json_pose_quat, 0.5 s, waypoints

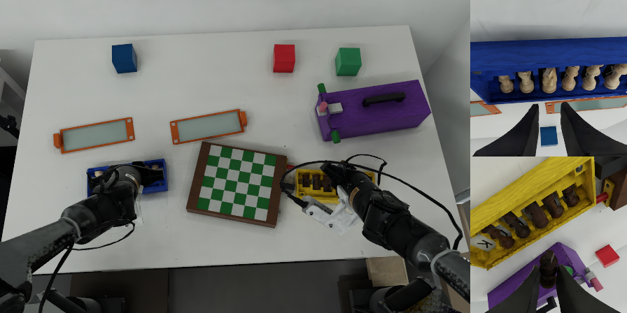R 261 -230 86, 64 2 -77, 44 81 39, 15. L 292 217 57, 56 13 -82, -11 99 8, 20. Camera 0 -1 853, 37 -1 -93, -3 -100 0
{"right": {"position": [0.261, -0.230, 0.086], "rotation": [0.320, 0.289, 0.895, 0.117], "gripper": 0.015}, "left": {"position": [0.292, 0.217, 0.057], "rotation": [0.298, -0.040, 0.952, 0.055], "gripper": 0.020}}

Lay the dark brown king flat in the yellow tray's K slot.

{"right": {"position": [0.251, -0.282, 0.065], "rotation": [0.324, 0.161, 0.930, -0.065], "gripper": 0.000}, "left": {"gripper": 0.019}}
